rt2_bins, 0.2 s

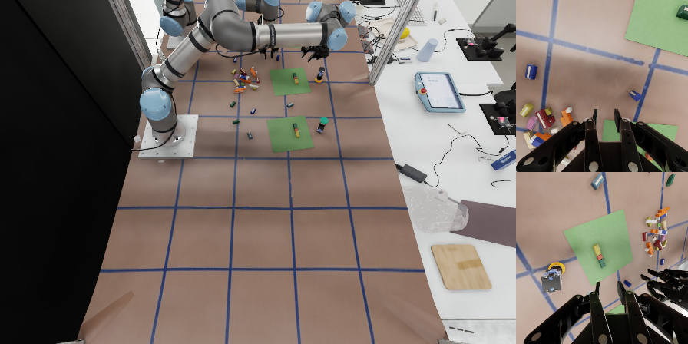R 653 30 129, -37 23 -90, -89 19 41, 36. L 465 126 61, -1 0 -100, 98 22 -1, 34. Camera 416 -1107 1033, 0 47 -88, 100 1 0

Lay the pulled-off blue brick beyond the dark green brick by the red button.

0 118 103 129 140 102 193 149 143 140 126 128 128 203 156
